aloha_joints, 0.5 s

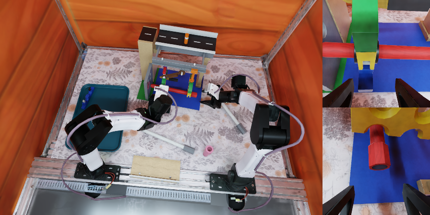R joints 3 107 63 -20 -51 -73, 398 -167 85, 26 79 -56, 96 -17 22, 56. L joints -49 98 49 14 -34 -23, 366 37 110, 86 -14 -48, -15 -99 3, 48. Camera -135 19 940, 47 2 -88, 8 -100 2
[-0.850, 1.717, 0.861, 0.244, -0.596, -0.405, 0.53, 0.044, 1.860, 1.107, -0.342, -0.899, -1.267, 0.61]

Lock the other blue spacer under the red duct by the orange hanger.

[-0.720, 1.428, 0.514, 0.348, -0.497, -0.307, 0.36, 0.019, 1.801, 1.142, -0.440, -0.960, -1.325, 0.62]
